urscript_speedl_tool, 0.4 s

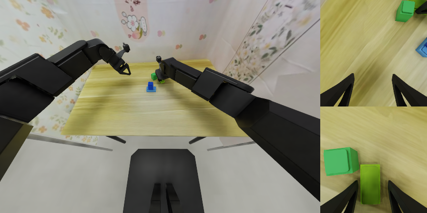R 10 447 492, -20 90 39, 89 0 45, 47. L -209 366 470, 32 90 28, 65 1 -76, 61. Base. Camera 466, 0 86 50, 100 0 0

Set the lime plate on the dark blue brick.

speedl(in_tool([-0.004, -0.002, 0.004, 0.01, -0.01, 0.00]), a=5) # right
rq_move(137) # right
speedl(in_tool([0.001, 0.001, 0.000, 0.00, 0.00, 0.00]), a=5) # left
rq_move(97) # left
set_base([0.000, 0.000, 0.000])
